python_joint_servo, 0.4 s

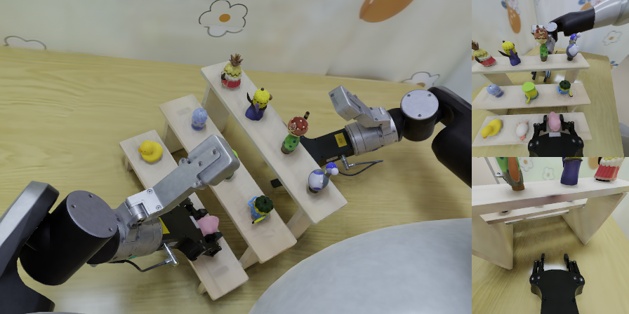R joints 35 36 -49 -61 23 -11 70, 413 -85 34, -8 87 -48, 100 9 1, 51. L joints 16 39 17 -125 -4 37 -41, 286 64 79, 32 -69 -64, -91 -42 0, 34. Camera 4 202 701, 52 -26 -81, -15 -96 22
right.servo_j([0.617, 0.633, -0.849, -1.073, 0.400, -0.191, 1.228])
right.gripper.move(0.051)
left.servo_j([0.281, 0.677, 0.305, -2.190, -0.067, 0.640, -0.715])
left.gripper.move(0.034)

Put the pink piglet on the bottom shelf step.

left.servo_j([0.281, 0.690, 0.312, -2.194, -0.053, 0.660, -0.714])
left.gripper.move(0.000)
